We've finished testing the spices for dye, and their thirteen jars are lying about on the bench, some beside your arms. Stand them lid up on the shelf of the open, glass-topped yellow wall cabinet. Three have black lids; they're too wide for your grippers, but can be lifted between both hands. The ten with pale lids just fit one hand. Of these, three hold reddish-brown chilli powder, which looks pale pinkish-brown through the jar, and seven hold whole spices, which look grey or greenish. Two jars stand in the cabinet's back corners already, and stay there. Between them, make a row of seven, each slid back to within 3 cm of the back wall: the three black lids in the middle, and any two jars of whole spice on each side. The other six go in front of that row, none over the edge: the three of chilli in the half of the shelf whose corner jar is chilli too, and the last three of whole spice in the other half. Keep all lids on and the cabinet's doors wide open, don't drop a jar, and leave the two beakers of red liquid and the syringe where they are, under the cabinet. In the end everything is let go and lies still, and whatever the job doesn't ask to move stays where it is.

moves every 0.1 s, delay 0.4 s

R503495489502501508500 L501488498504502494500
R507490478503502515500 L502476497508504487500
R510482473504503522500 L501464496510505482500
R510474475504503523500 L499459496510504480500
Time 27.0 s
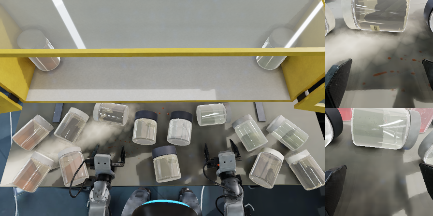C566 R551689301492524597598487512082e552678209 L454692299503530595600505496082e456678208

R510472479502504524500 L497461496507503478500
R509474482500504524500 L496464496505502477500
R509477488498505524500 L494469499502499477500
R509481492497506524500 L493475501500497478500
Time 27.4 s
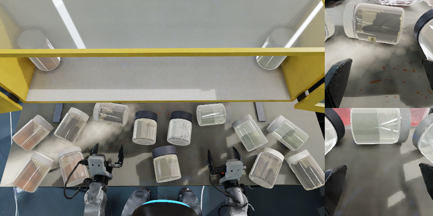C566 R553687294491521597600503508082e549676203 L454684298510522597599490492082e456677207

R509485498495507523500 L492484504497496478500
R507489503493508522500 L491491506495495479500e489502516
R506494509491509521500 L491498508492493480500e490502517
R505498513490509521500 L490504510490491480500
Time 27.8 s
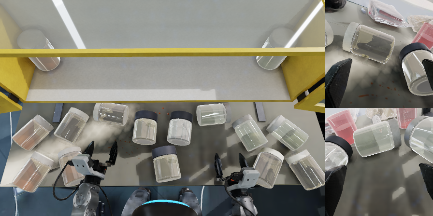C566 R556678288492517598595531502082e548675199 L452673298514514598593464491082e454678210

R503502517489509520500e511507527 L491508513489490480500
R503506519487510519500e510506530 L491511514488490482500
R500508521486510518500 L493513516487491483500
R497508523485510518500 L494513516487490484500
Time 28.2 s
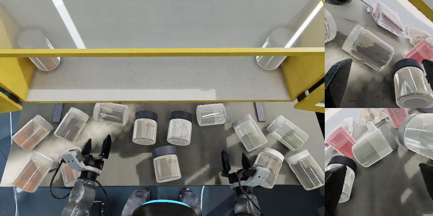C566 R560674291499522598582556488082e549677206 L448669301509518598580441504082e452680217

R495509523484510517500 L496512517486490484500
R494509522483510517500 L497512518486489484500
R492508521483510517500 L499512518486490484500
R490507521483509517500 L500512518485490485500
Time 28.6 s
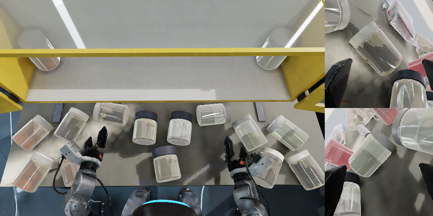C566 R561675298505534594568568472082e552679216 L446672306501530595568429521082e453681225

R488506520483508516500 L502510517485490485500
R486506519482508516500 L503509517485490486500
R484506517483508516500 L505508515485490487500
R484506515485507514500 L505506513486491489500
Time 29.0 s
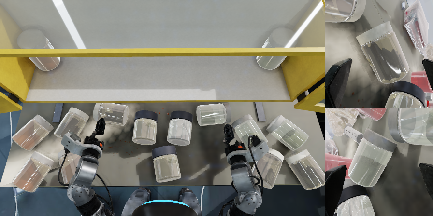C566 R560676306509551586548573452082e551680231 L444676312494546589550424542082e454681236

R488505511489505510500 L505504509489493492500
R490504510491504508500 L504503507492495494500
R490503509494502506500 L505501506494496495500
R490501509495501505500 L505499506495497496500
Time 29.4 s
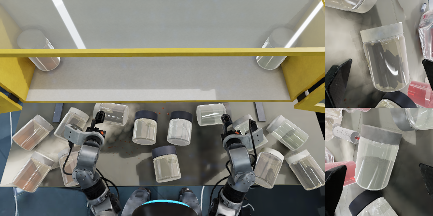C566 R555677314505568573524570433082e547677245 L445679318492563577529428563082e458678248

R491501508496501505500 L505498506496498497500
R491499509497501505500e501494509 L505498506496498497500
R489499509497501505500 L506498507496498497500
R490498508498500504500 L505497506497499498500
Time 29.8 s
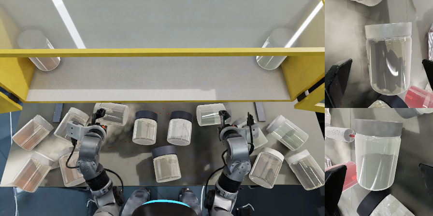C566 R554679316502574567515566426082e545675250 L446680319492570571520432570082e460676252

R493497505 L504497505
R495496504 L504496504
R496495503 L503495504
R496495503 L503494504
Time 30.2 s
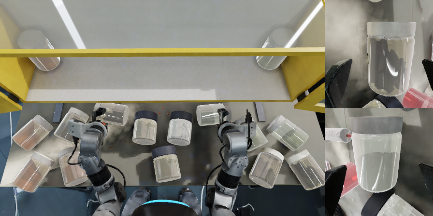C566 R552680318500577563508563423082e545674252 L446681320492575566514435575082e461675255

R496495503 L503494504
R497496503 L502496503
R498498502 L501497502
L500498501e504499503
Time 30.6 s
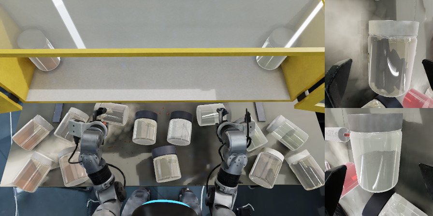C566 R551681319499578563507563422082e545673252 L447681320492576565513436576082e461675255

hold
hold
hold
hold
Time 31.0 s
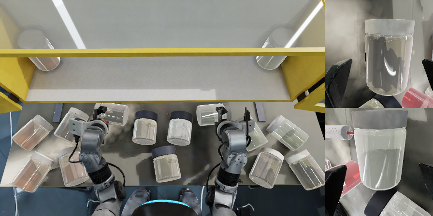C566 R551680319498577563508563423082e545673253 L447680321492575565514436575082e461674256

Le504500501
Le505500501
Le505500501
Le505500502
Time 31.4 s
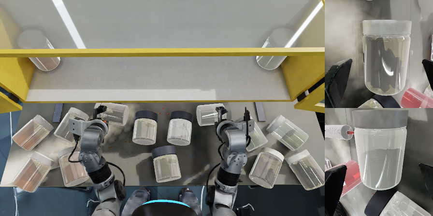C566 R551680319498577563508563423082e545673253 L447680321492575566515436575082e461674256

Le505500502
Le505500502
R498508507 L504507509499500499500
R496517514501499499500 L507514516
R497516512 L506512515
R497515511 L505511514
R498514511 L504510514
R497515512 L505511514
R498513509 L504509511
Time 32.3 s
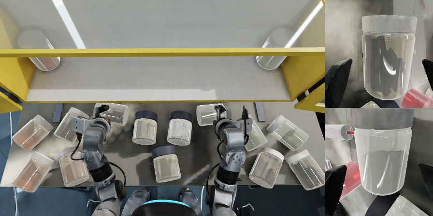C566 R550682322498577564508564424082e545673253 L449683323493576564514437576082e461674257

R499510507 L503507510
R499508506e493499503 L503507507
R499507506e493499503 L503508506
R500507506 L502509504
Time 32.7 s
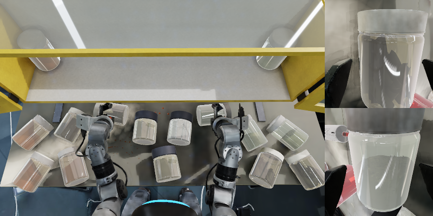C566 R549687326498577564509564424082e545672254 L450688327493576565514437576082e462673257

R502507505 L502510504
R501507505 L502509504
R501504504 L501507502
R501501502 L501503501
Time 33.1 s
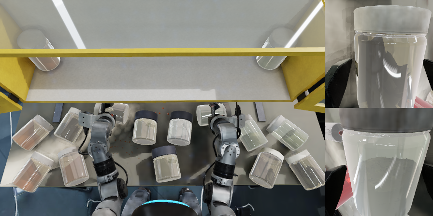C566 R548690328497577564510564424082e543672255 L451689330493575566514435575082e462673258

R502500500 L501499502
R502499500 L501499501
R502499500 L501499501
R502499500 L502499501
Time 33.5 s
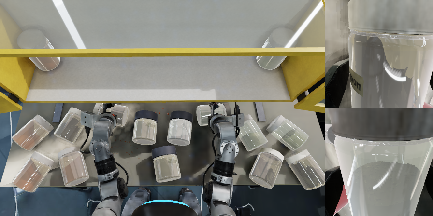C566 R548692330497577564510564424082e543671256 L451692331493576565514437576083e462673258

hold
L501499501
hold
hold
hold
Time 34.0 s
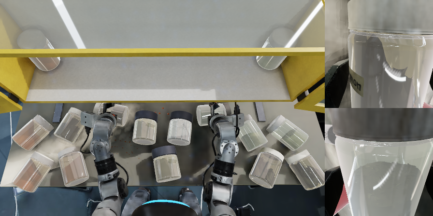C566 R548692330498577564510564424082e543671256 L451692331493576565514437576083e463673258

hold
R500500500500499500467 L500499501500500499468
R500500500500499500467 L500499500500500499468
R500501500500500500472 L500499500499500500472
R500501500500500500472 L499499500499499500472
R500501500500500500472 L499500500500499500472
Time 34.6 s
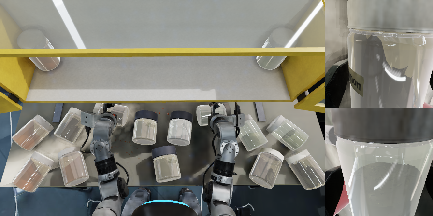C566 R549692330498577564510564424081e543671256 L451692331493576565514437576081e463673259

R499493498 L499489498
R499485495 L498478496501500501490
R498479490502499499490 L495473484503501506490
R496475487505499499490 L494472475507503511490
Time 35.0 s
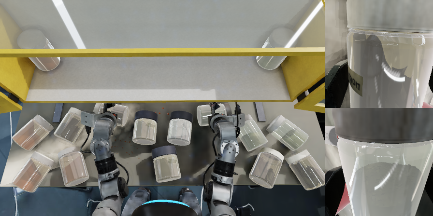C566 R549692330498577564510564424079e543671256 L451692331493577564514437577080e463672259

R496483490504499499490 L495479480507502509490
R496482486505498497490 L496479480507502512490
R496480481507497495490 L493478476508502515490
R497476477510496492490 L488475471509501519490
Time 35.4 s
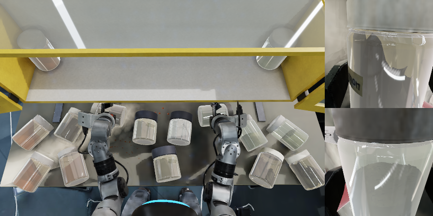C566 R549687327500577564511564424079e543672255 L449686326488575565517437576080e462674257

R498475478512496490490 L486472473510500520490
R498483486508497493490 L490480484507500514490
R497491494504498497490 L495490492503500507490
R497497499 L498497498
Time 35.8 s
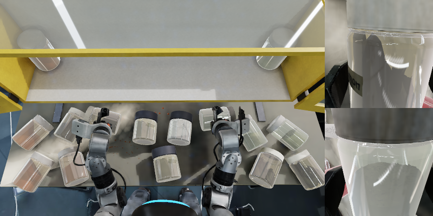C566 R549682322503574568514567427079e543674251 L446681319480568570527435571080e461677251

R497500499 L498499499
R497499499 L498500499
R497500500 L498500499
R498500500
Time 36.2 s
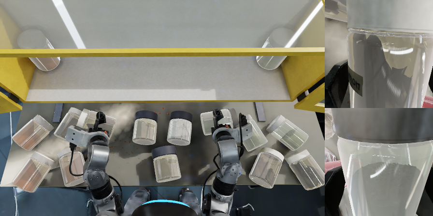C566 R549677317506568573521571433079e543676248 L444674314472559576536433565080e459679247

hold
hold
hold
hold
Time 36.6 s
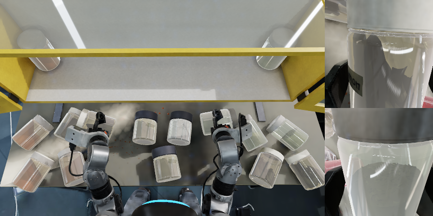C566 R549677317506567574522571433079e543677247 L443674314471559576536434565080e459679246

R512491495504501492490 L492490494503498507490
R523481490508502485490 L485479489506497514490
R530472487512503480490 L481470487508496519490
R530469487513503479490 L482466488508496520490
R528467488512503479490 L483466489507495520490
R527464488512504478490 L483465489507495520490
R524462490511504478490 L483465491506495519490
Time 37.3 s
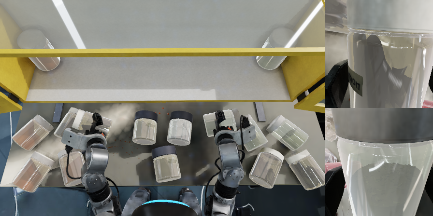C566 R553673315513563577529572436079e545677246 L440670312464553577541435564080e457679245

R524461490511505478490 L483463493506495519490
R522459493510505478490 L485462497505495520490
R521457496510505478490 L485461499505495520490e490490513
R518456501508505478490 L487463504504495520490e491488515
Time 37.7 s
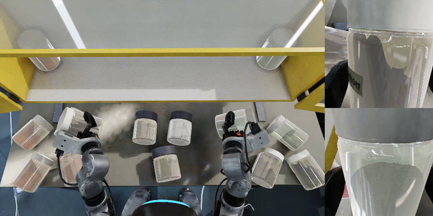C566 R561662311529546584547570445079e551676243 L434658309450534580554440559080e452678245

R517458504507505478490 L487464506503495520490
R514461511505505477490 L487466512502495521490
R512467517502505477490 L490470519500496520490
R509472526500505477490 L490475527499496520490
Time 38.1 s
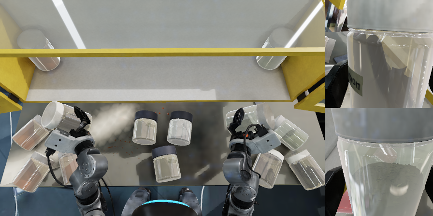C566 R566647309542527587563560451079e558673245 L430644308441514580565450557080e447674248

R508478531498506477490 L490480532497497520490
R507488537496505478490 L490490537496497518490
R508494540495505479490 L489495539497497517490
R508498532496505484490 L490498532498497512490
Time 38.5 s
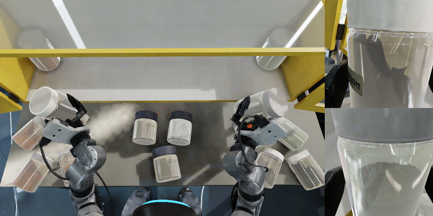C566 R569633313548508587577543453079e563665251 L427631313438495578575466557080e443669253

R510501531497505486490 L488501527498498510490
R511501530498505488490 L488503523499498508490
R512501528498505489490 L487503520500498507490
R513502522499504492490 L488502515501498505490
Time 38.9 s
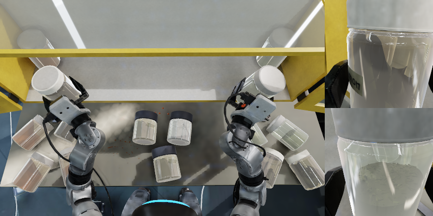C566 R568629326550500587585519451079e564658257 L427628327441484579580486558080e440664257

R513503516501504495490 L489502510502498503490
R513500512502504497490 L489500507503497502490
R512496509503504498490 L491498505503497501490
R511495506503503499490 L492498504503498500490
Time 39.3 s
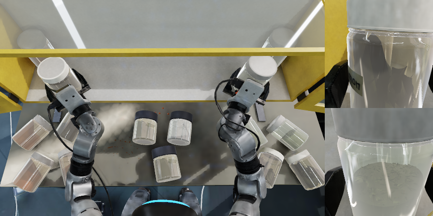C566 R568632337551498586586502449079e563655261 L425632335443482580582497558080e440662259

R511496504504503500490 L492497502503498500490
R511496503504503501490 L492498501503498500490
R512496502504503501490 L493500502
R512498502503503501490 L493502502
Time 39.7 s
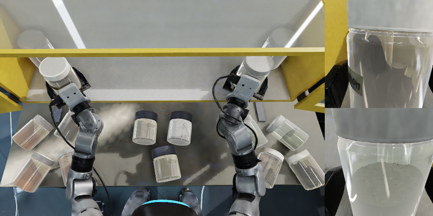C566 R570636342551498586586496449079e562654262 L423635339443481580581499558080e441662260

R511498501503503501490 L493502502
R510497500502503501490 L494502501
R509497499502503501490 L494502500
R509497498501503500490 L495502499
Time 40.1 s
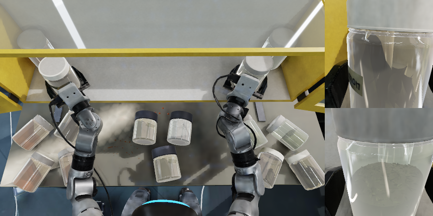C566 R570637343551497586586497449079e561654262 L423635340443478579581498558080e441662260

R509497498501503500490 L495502499
R509497498 L495502499
R509497499 L496502499
R507497499 L497502499
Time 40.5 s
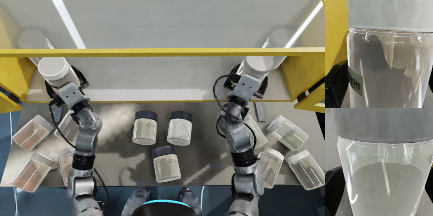C566 R571637344551496586586498449079e561655262 L422635340443477579581498558080e442662260

R505497499 L498501500
R502497499
R501497499
R500498500
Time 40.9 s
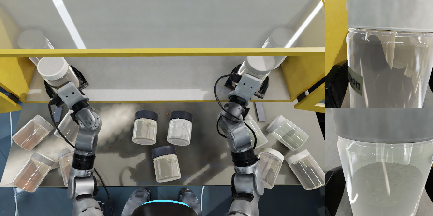C566 R572637344552496585585498448079e561655262 L422635340442478579581497558080e442662260

R500498500
R500498500
R499498500
hold
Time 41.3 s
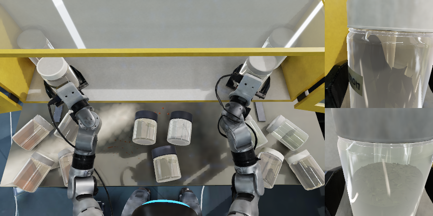C566 R573637343553496585585498447079e561655262 L421635340442478578581497559080e442662260

hold
hold
R499499500501499500514 L500501500500500500514
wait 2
R500504500 L503493499503502500500
R500504501 L503492499503502500500
R500504501 L503493500503502500500
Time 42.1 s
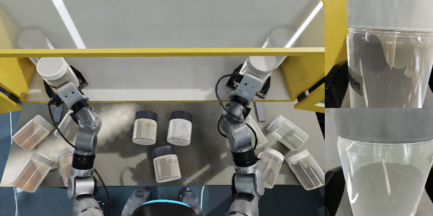C566 R573636343553495585585499447080e561654262 L421636340441479578580498560081e442662260

R495503491 L507495493
R490502482 L511497486
R485500474 L516498480
R483497472 L518498478
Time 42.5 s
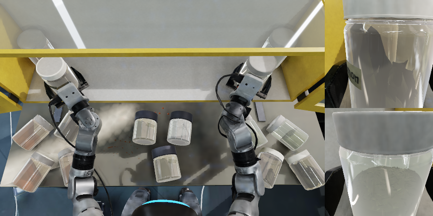C566 R573636343553494585585499447081e561655261 L421637340442479579580498559082e442663259

R490496473496495497500 L517500471497501502500
R497496475491490494500 L516503465493503503500
R502497484492492495500 L510502475494502503500
R502499489490490495500 L507503474492504505500
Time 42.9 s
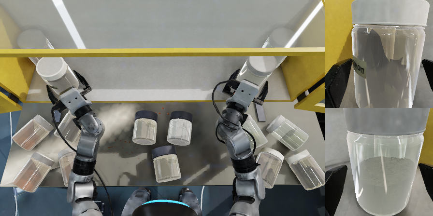C566 R569637337552495585585498447081e563657259 L425636335442478579581498559082e441664257

R506501491488488493500 L503510470487504507500
R511503489484487490500 L501516469483506509500
R511506489482487491500 L501516475482506508500
R513508489481488492500 L499518484482506508500
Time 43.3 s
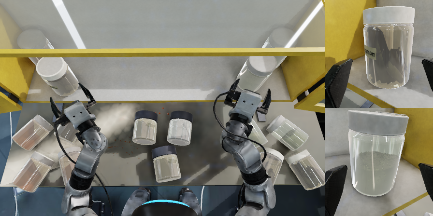C566 R568635330545499589589489455081e569656254 L429637325445481582583504556082e437666250

R514511488481489492500 L499521489481506508500
R516516488480491493500 L497524494481505508500
R517518487480492493500 L495526497480504507500
R519521486479494493500 L494527501480503507500
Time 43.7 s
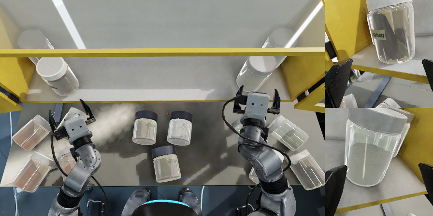C566 R572635326532510594591471472081e576648248 L429642316453491588585523548082e431664240

R519524485479495492500 L492530502479503506500
R522526485479496491500 L491531504478503506500
R524529484479497491500 L492531505478503506500
R527532484479497490500 L491532504478502506500
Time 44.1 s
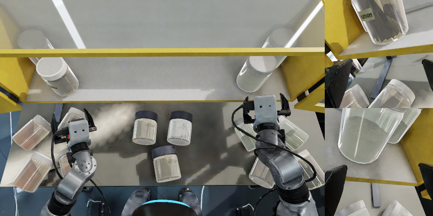C566 R576640321522530593590457492081e581639242 L430649314460505592585541534082e427660237

R529534484479498490500 L490533503477502505500
R530534485480498490500 L489531501478502505500
R532534486481498490500 L489529500478501505500
R526522491487499492500 L490521498484500503500
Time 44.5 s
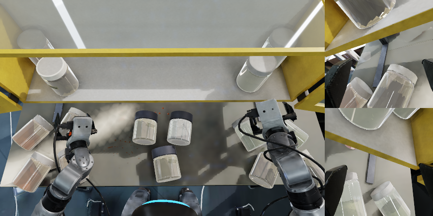C566 R581648316520550584585448511081e583632237 L429658316465523591582554518082e424655238

R526521492488498492500 L491520497485500503500
R529523491487497491500 L490521495484500503500
R528521492489498492500 L490515496486500503500
R529519493489498491500 L489515494486500503500
